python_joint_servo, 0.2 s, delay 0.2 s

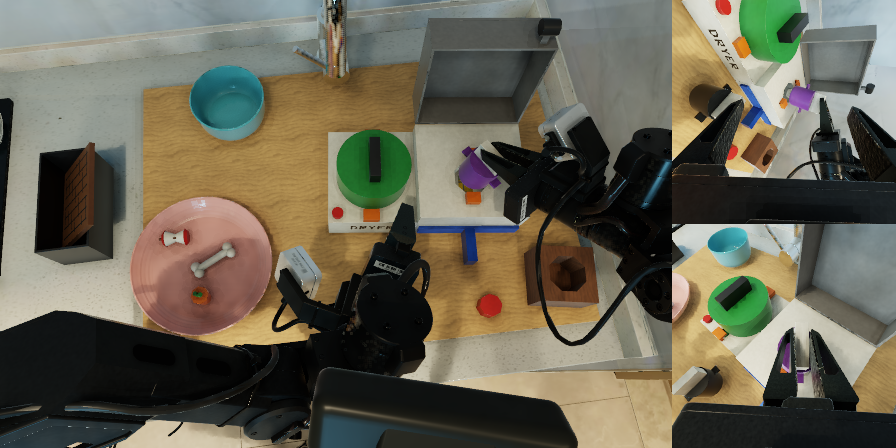R joints 18 102 -67 -28 24 -16, 486 -114 165, 61 67 -43, 72 -69 -7, 12. L joints -66 107 -61 -36 58 -89, 354 -1 184, 86 -12 -50, 47 -18 86, 92. Camera 208 44 702, 30 4 -95, 13 -99 0
right.servo_j([0.322, 1.788, -1.170, -0.491, 0.426, -0.286])
right.gripper.move(0.012)
left.servo_j([-1.143, 1.867, -1.062, -0.628, 1.018, -1.545])
left.gripper.move(0.092)

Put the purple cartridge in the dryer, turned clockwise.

right.gripper.move(0.000)
left.servo_j([-1.162, 1.929, -1.147, -0.488, 1.086, -1.340])
left.gripper.move(0.093)
